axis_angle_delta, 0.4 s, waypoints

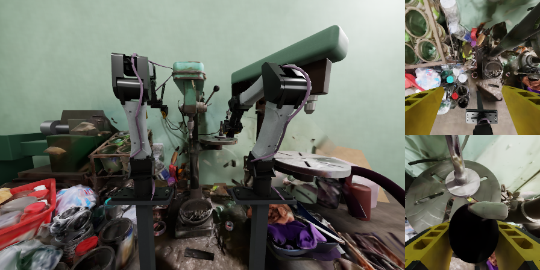R 349 -181 580, 74 4 -67, 6 -100 0, 51. L 276 272 680, 46 2 -89, 3 -100 -1, 94. Camera -416 2 655, 99 0 -12, 0 -100 0

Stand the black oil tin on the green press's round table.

right position: 2.8 3.2 1.4; rotation: 0.13 -0.96 0.23 6.6; gripper: 2.9
